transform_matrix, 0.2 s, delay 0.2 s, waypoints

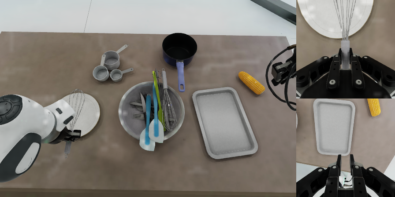R 450 -385 313, 0 0 -100, 24 -97 0, 20. L 314 288 99, 8 0 -100, 3 -100 0, 19. Camera 143 -4 790, 45 1 -89, 3 -100 0
right matrix: 0.970 0.244 -0.004 0.450 0.244 -0.970 -0.002 -0.385 -0.004 0.001 -1.000 0.313; gripper: 0.020
left matrix: 0.996 0.032 0.085 0.314 0.032 -0.999 -0.001 0.288 0.085 0.004 -0.996 0.099; gripper: 0.019

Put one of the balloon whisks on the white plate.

right matrix: 0.971 0.238 -0.001 0.450 0.238 -0.971 0.005 -0.385 0.000 -0.005 -1.000 0.314
left matrix: 0.996 0.034 0.080 0.314 0.034 -0.999 0.003 0.288 0.080 0.000 -0.997 0.044; gripper: 0.000
